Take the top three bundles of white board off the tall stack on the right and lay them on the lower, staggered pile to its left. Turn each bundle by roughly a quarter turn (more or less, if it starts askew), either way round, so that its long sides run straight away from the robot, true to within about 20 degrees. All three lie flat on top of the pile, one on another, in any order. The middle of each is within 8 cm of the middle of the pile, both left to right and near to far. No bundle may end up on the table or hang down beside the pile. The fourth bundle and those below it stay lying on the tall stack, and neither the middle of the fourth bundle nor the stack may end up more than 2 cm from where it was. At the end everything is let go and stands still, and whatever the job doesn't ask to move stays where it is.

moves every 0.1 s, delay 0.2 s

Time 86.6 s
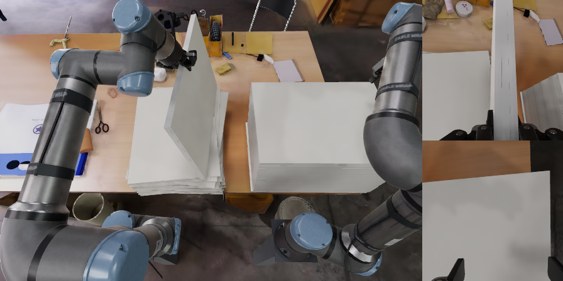C558 R650660408479598501598521495088 L474635407525585546597475492022

L477503503501500493490
L480502503501500494490
L480503503501501494490
L479504503501501494490
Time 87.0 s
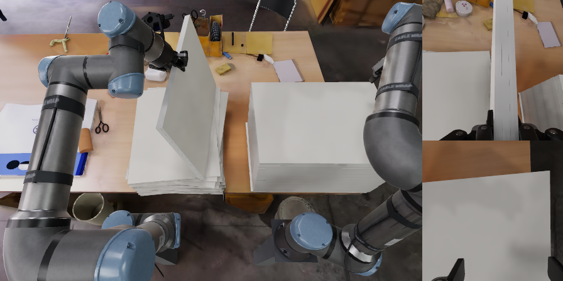C558 R650660408479598501598521495088 L469636408530584546595470492022

L478504503501501493490
L477505503500500493490
L477506503500500493490
L477506503500500493490
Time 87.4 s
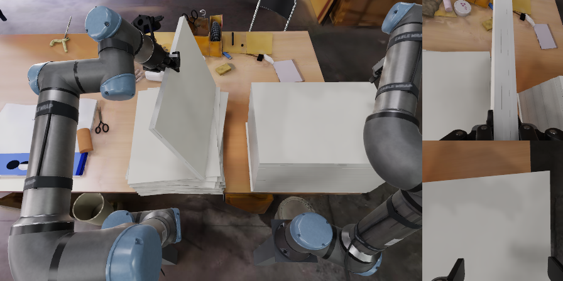C558 R650660408479598501598521495088 L464637408535582546593465491022

L478506502500500494490
L478506502500500494490
L478507502501500494490
L478508503501500494490
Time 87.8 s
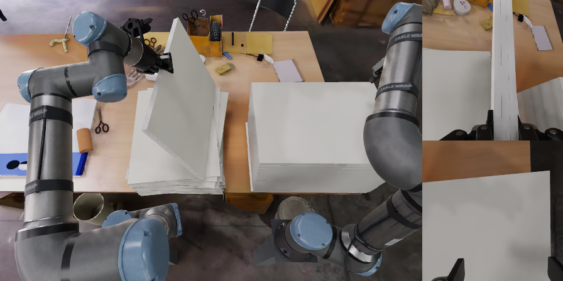C558 R650660408479598501598521495088 L459639409539580545591460492022

L478508503501500493490
L478509503500500493490
L478509503500500493490
L478509503500500493490
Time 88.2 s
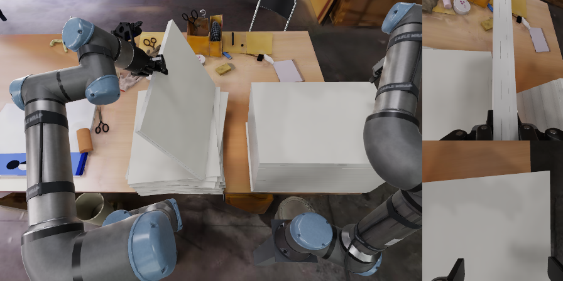C558 R650660408479598501598521495088 L453641409543578545589455492022

L481507502500500494490
L481508502500500494490
L481508502500500494490
L480509503500500494490
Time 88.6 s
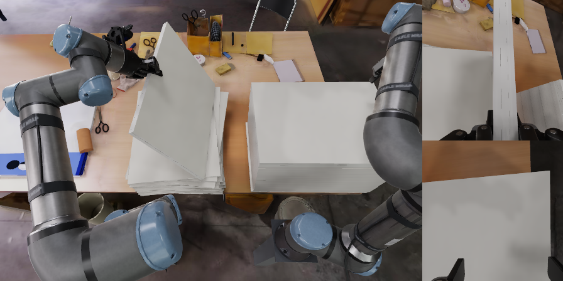C558 R650660408479598501598521495088 L449643410548576545586450492022

L479510503500500494490
L478511503500500494490
L478511503500500493490
L478511503500500493490
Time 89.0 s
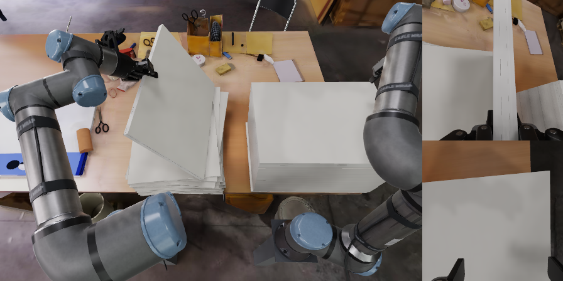C558 R650660408479598501598521495088 L444646410552573544584446492022

L481510503500500494490
L482510503500500494490
L482511503500500494490
L481512503500500494490
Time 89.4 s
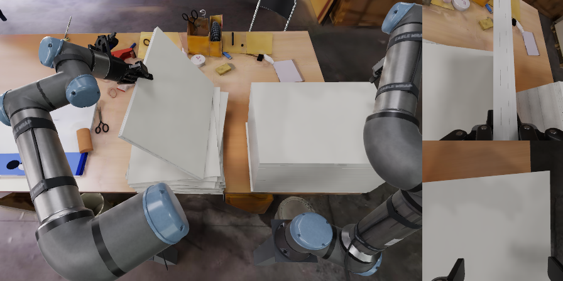C558 R650660408479598501598521495088 L439648410555571544581441492022

L480512503500500493490
L479513503500500493490
L479513503500500493490
L480513503500500493490
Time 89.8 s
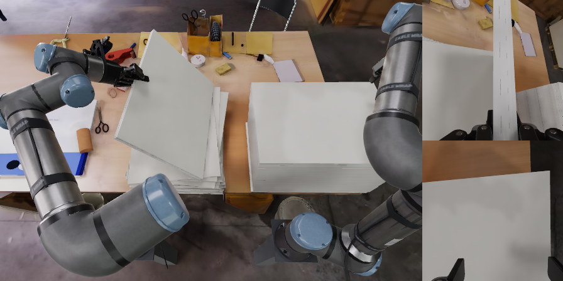C558 R650660408479598501598521495088 L435651411559568543578437492022

L481513503500500492490
L481514503500500492490
L481515503500500492490
L482516504500500492490
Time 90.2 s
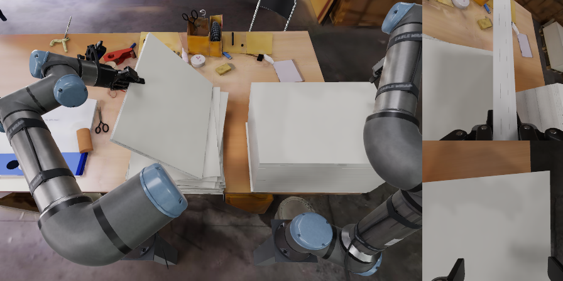C558 R650660408479598501598521495088 L430655411563565543574433493022

L482516504500500492490
L482516503500500492490
L483515503500500492490
L484516503500500492490
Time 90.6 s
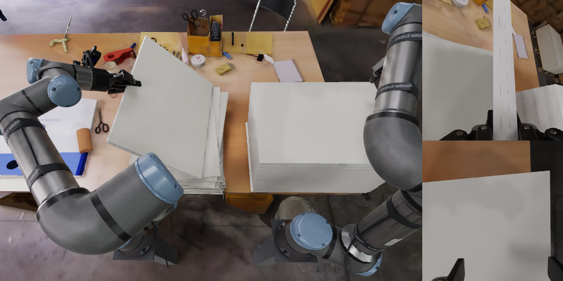C558 R650660408479598501598521495088 L426658412567561543569428493022

L484516503500500493490
L484517503500500493490
L484518503500500493490
L484519503500500493490
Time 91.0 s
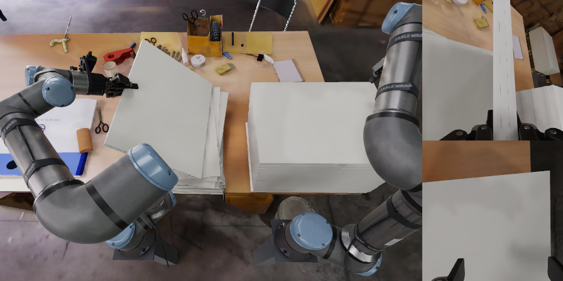C558 R650660408479598501598521495088 L422662412571556542565424493022

L484519503500500493490
L484519503500499494490
L487516502500499495490
L487516502500499496490
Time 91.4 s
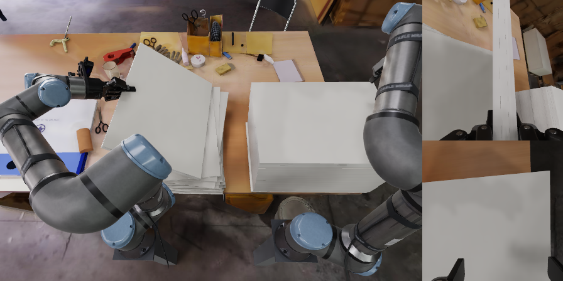C558 R650660408479598501598521495088 L419667413574553542560421493022

L488517502
L487519502
L487521502
L487522502
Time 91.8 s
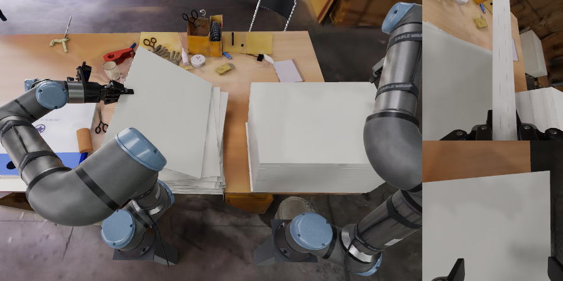C558 R650660408479598501598521495088 L416671413576550542557418493022

L487523502
L487523502
L487523502
L488523502
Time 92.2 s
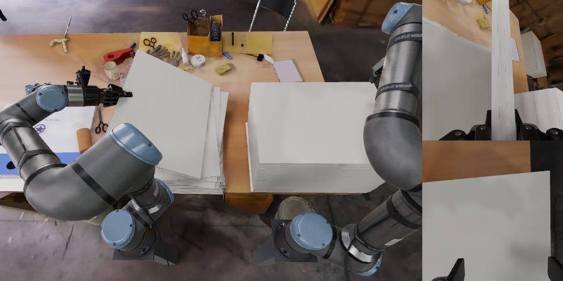C558 R650660408479598501598521495088 L413675413576549542557418494024

L488524501
L489524501
L489524501
L489525501
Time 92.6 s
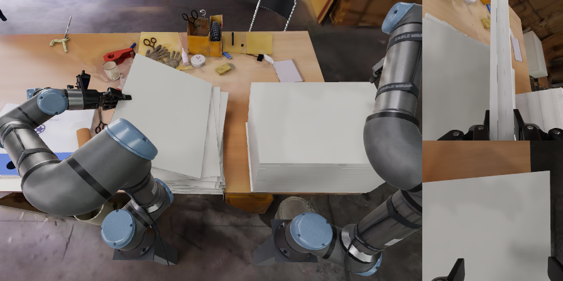C558 R650660408479598501598521495088 L410680414576549542557418494027

L490525501
L490525501500500501471
L490524501500500500471
L491525501500500500470
